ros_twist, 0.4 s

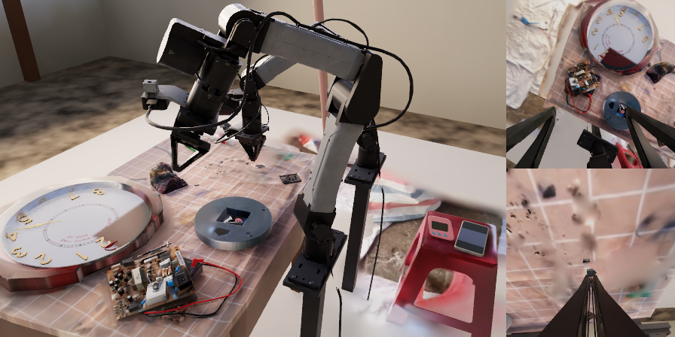R 322 -86 30, -2 -1 -100, -8 -100 1, 7. L 222 394 296, 41 20 -89, 47 -88 2, 98. Camera -200 939 644, 39 -77 -50, -89 -45 -1

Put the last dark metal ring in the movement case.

right_twist: {linear: {x: 0.003, y: -0.030, z: -0.037}, angular: {x: -0.01, y: -0.01, z: 0.00}}
right_gripper: {position: 0.004}
left_twist: {linear: {x: 0.000, y: 0.000, z: 0.000}, angular: {x: 0.00, y: 0.00, z: 0.00}}
left_gripper: {position: 0.098}
